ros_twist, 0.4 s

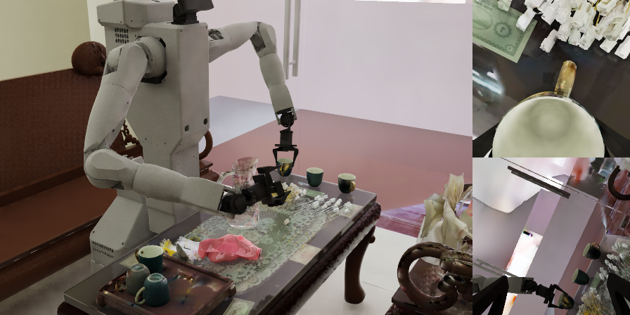R 597 -114 256, 31 94 16, 42 1 -91, 89. L 299 442 72, 19 -37 -91, -89 -46 0, 72. Camera 1363 -1508 912, -53 77 -34, 82 57 0

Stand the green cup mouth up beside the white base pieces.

right_twist: {linear: {x: 0.000, y: 0.000, z: 0.000}, angular: {x: 0.00, y: 0.00, z: 0.00}}
right_gripper: {position: 0.090}
left_twist: {linear: {x: 0.001, y: -0.001, z: -0.026}, angular: {x: 0.00, y: 0.00, z: 0.00}}
left_gripper: {position: 0.032}
